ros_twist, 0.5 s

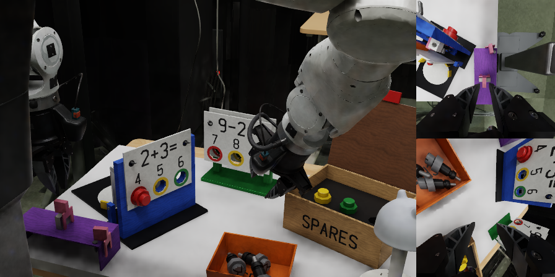R 413 -279 126, 33 43 -84, 41 73 54, 44. L 246 68 143, 1 -10 -99, -100 -1 -1, 19. Camera -434 -465 611, 86 30 -42, 33 -94 0

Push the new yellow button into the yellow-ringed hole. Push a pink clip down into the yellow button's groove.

right_twist: {linear: {x: 0.045, y: -0.073, z: 0.004}, angular: {x: -0.39, y: -0.32, z: 0.46}}
right_gripper: {position: 0.044}
left_twist: {linear: {x: 0.001, y: -0.001, z: 0.001}, angular: {x: 0.00, y: 0.00, z: 0.00}}
left_gripper: {position: 0.019}
